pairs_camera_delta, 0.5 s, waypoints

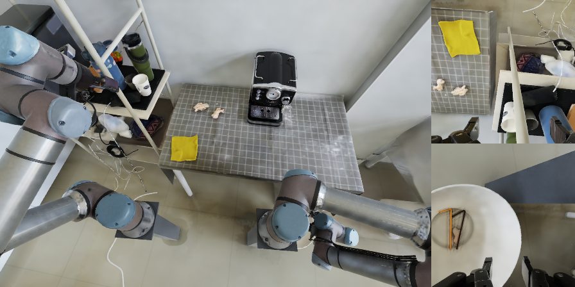R 493 484 1155, -39 19 90, -82 -52 -24, 40. L -394 -196 697, 7 0 100, -100 -5 7, 88. Camera 930, -4 -49 -87

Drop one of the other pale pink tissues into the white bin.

R: position x=+23 y=-69 z=-162 rotation rx=+0.0 ry=+0.3 rz=-0.2 grip=+37
